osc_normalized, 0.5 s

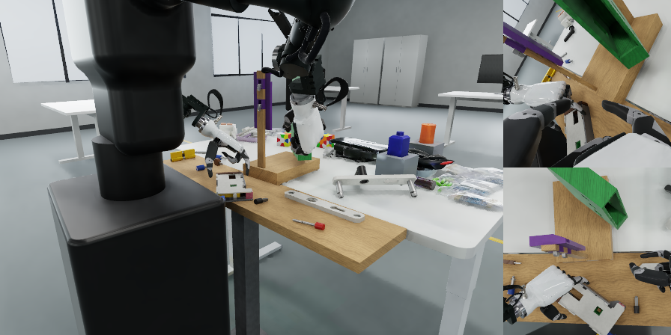R 354 -142 169, 20 88 -44, 54 -47 -70, 34, tips -3 109 205, -4 163 211, -13 120 143, -34 125 145, -52 130 146. L 244 13 46, -25 -44 -86, 87 -49 0, 98, tips 9 75 205, 11 193 214, 20 120 144, 41 126 145, 59 131 145. Camera -231 -769 348, 55 78 -30, 81 -58 -1

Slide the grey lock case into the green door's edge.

[-0.190, 0.050, -0.131, 0.106, 0.437, -0.327, 0.25, 0.000, 0.000, 0.000, 0.000, 0.000, 0.000, 0.000, 0.000, 0.000, 0.000, 0.000, 0.000, 0.000, 0.000, 0.000, 0.003, 0.002, 0.000, -0.001, 0.001, 0.002, -0.98, 0.000, 0.000, 0.000, 0.000, 0.000, 0.000, 0.000, 0.000, 0.000, 0.000, 0.000, 0.000, 0.000, 0.000, 0.000]
